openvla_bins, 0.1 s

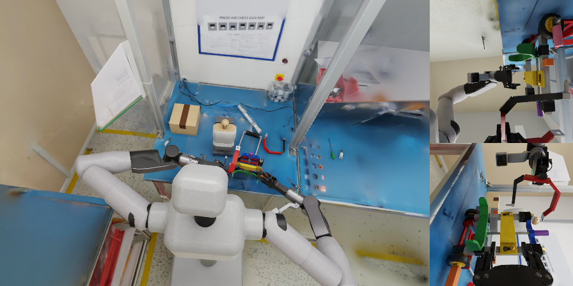R 220 154 1133, -79 -53 31, 2 -52 -85, 47. L 56 129 1046, 96 27 5, 21 -85 48, 7. Camera 1173, 1 -52 -85

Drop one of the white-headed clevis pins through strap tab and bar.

128 128 128 128 128 128 171 133 130 130 128 129 127 0
